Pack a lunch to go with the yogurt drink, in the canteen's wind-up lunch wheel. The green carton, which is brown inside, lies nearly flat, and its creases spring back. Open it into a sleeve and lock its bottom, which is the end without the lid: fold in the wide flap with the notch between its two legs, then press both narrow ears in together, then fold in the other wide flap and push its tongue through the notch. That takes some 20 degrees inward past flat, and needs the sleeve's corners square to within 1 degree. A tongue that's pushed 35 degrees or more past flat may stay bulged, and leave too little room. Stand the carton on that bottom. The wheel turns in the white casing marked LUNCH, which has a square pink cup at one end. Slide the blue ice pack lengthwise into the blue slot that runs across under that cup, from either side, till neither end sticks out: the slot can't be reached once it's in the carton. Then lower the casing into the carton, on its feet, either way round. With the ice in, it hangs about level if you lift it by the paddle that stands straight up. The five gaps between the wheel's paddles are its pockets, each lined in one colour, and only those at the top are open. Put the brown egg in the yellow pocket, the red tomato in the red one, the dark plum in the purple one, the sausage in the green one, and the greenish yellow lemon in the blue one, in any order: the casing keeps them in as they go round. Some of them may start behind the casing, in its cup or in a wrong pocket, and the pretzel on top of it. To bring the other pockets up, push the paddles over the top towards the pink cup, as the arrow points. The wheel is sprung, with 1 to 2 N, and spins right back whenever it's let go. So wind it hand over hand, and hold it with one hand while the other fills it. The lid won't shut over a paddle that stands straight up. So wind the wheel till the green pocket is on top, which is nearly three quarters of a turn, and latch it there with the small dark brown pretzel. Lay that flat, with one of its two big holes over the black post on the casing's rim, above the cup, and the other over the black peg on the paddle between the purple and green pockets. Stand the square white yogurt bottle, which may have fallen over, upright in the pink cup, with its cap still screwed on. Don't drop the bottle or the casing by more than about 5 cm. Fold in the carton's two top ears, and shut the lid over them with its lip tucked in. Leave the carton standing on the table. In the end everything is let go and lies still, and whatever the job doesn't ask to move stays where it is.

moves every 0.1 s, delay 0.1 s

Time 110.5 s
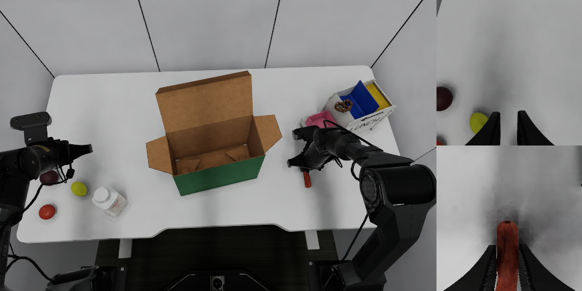C566 R572716325500600505599499515017 L411664318490585551598499519012

R500502494
R500502494498502501504
R500502494
R500502494498502501490
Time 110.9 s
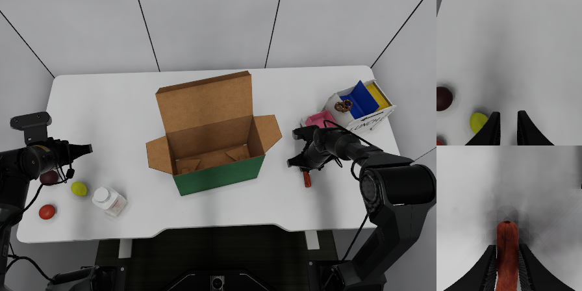C566 R572716326500600505599499515017 L411664318490585551598499519012

R500502494
R500502494498502501504
R500502494
R500502494498502501490
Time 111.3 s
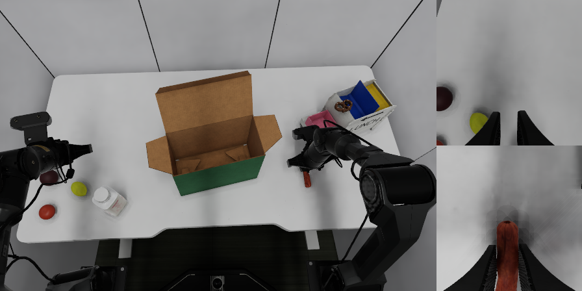C566 R572716326500600505599499515017 L411664318490585551598499519012

R500502494
R500502494498501501504
R500501495
R500501496499500500490
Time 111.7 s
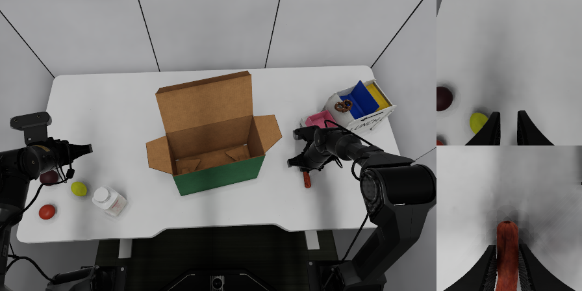C566 R572716325500600504599500513017 L411664318490585551598499519012

R500501496
R499501497499500500504
R499501496
R500501496499499500519
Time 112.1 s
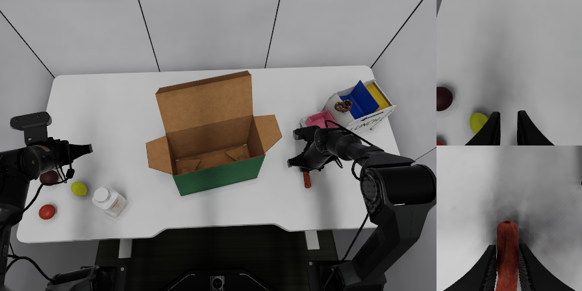C566 R572716325500600504599500513017 L411664318490585551598499519012

R500501496499500500519
R500500497499500500512
hold
hold
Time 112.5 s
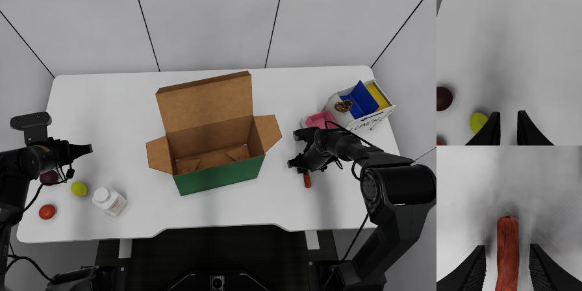C566 R572716324500600504599500513035 L411664318490585551598499519012

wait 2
R501478500501499500500
R502457501
R512447511509498502500
R521446522516497503500
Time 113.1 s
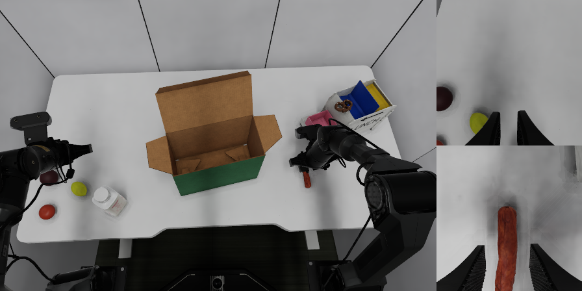C566 R574707324499600505599500514035 L411664318490585551598499519012

R528450528521495504500
R529450532523494504500
R530450534525494504500
R530449536526494504500
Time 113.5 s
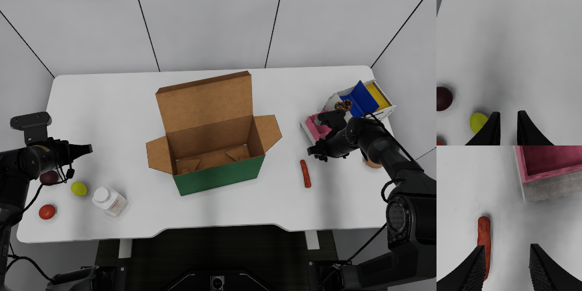C566 R583693332492596526598503518035 L411664318490585551598499519012

R531450537526494504500
R533450538526494503500
R533457537524495503500
R532464535522495502500
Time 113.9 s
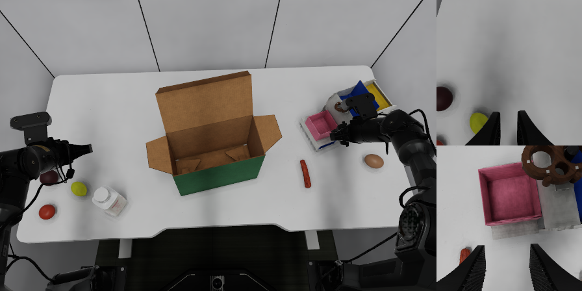C566 R593679343483586548597505524035 L411664318490585551598499519012

R528472531518496501500
R528479530517496502500
R528482529516496502500
R526484527515496502500
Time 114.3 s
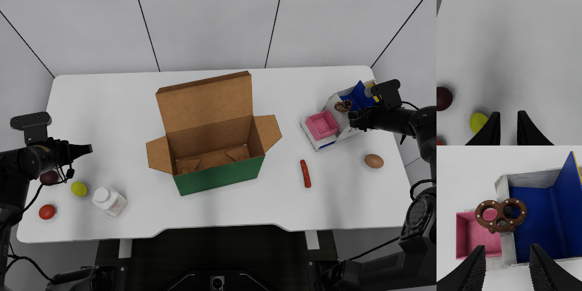C566 R603673352479574564596503528035 L411664318490585551598499519012

R517488520511497501500
R513489516509497501500
R512490515508497501500
R512490514508497501500
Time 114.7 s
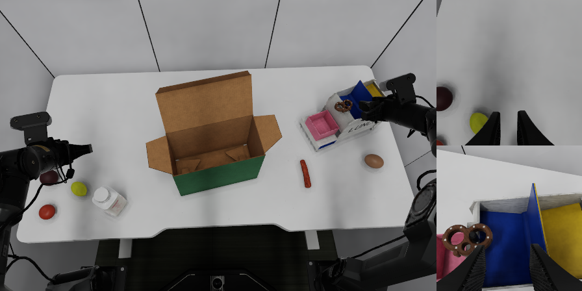C566 R609670358477567571595501530035 L411664318490585551598499519012

R511491513507497501500
R508492511506498501500
R506492510505498501500
R506492509505498501500
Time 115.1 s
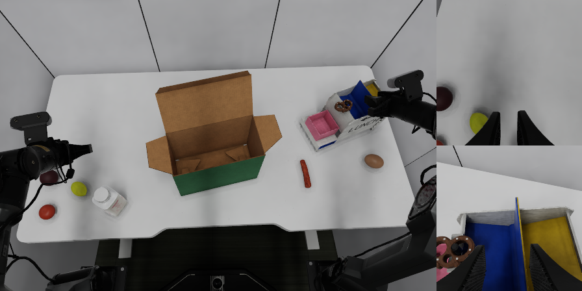C566 R612669361475562574595501531035 L411664318490585551598499519012

R506493508505498501500
R506493508505498501500
R504493507504498500500
R502494505503498500500
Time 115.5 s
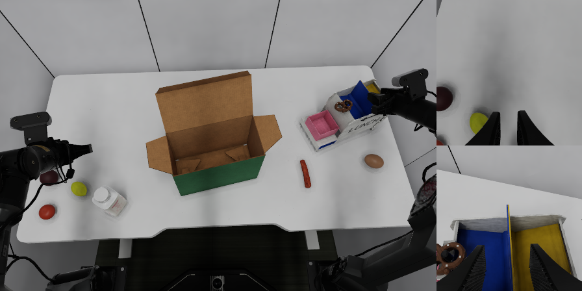C566 R615668363474559576595501532035 L411664318490585551598499519012

R500495504
R500496503
R500496503
R500495502
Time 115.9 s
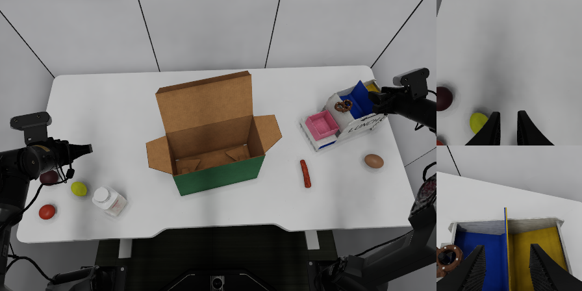C566 R615668363473558577595501532035 L411664318490585551598499519012

R500495502
R500495502
R500495503
R499495503
R499497502
R499498501
R499498501
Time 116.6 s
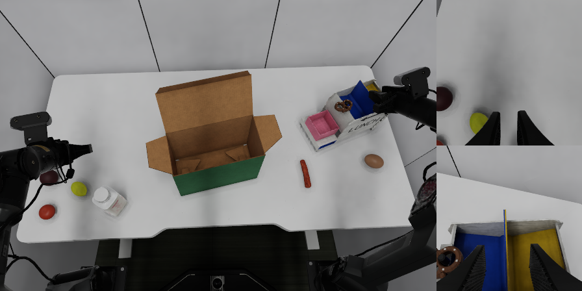C566 R615667364473558577594500533035 L411664318490585551598499519012

R499498501
R499498501
R499498501
R499498501
R499498501
R499498501
R500498501
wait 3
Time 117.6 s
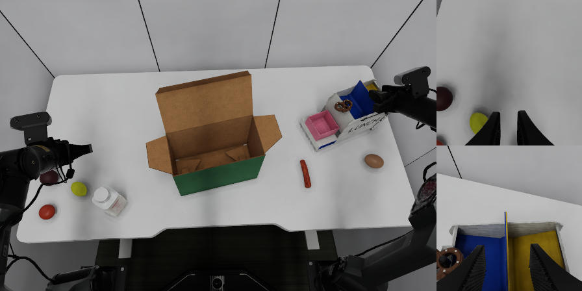C566 R615667364473557577594500533035 L411664318490585551598499519012

hold
R499507503
R498515505500499500500
R498520507
R499523507499499500500
R498524507
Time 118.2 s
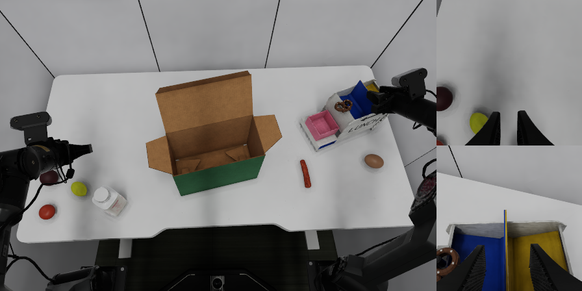C566 R614671365470557577594501535035 L411664318490585551598499519012

R497525508499499499500
R497517505
R498511503
R498506500499500499464
